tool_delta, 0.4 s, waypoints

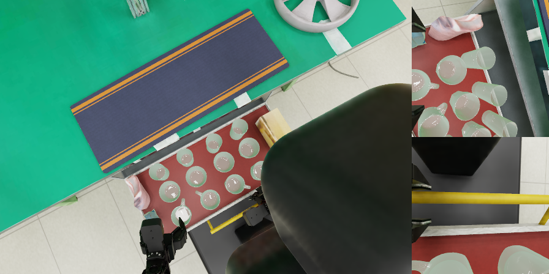R 195 1065 -51, -28 95 -13, -50 -3 87, 35. L -130 865 -99, -8 81 57, 99 -1 15, 92. Camera 828, 0 98 20, 100 0 0

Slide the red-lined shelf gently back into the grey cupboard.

R499548501496500499499 L500500500500500500499
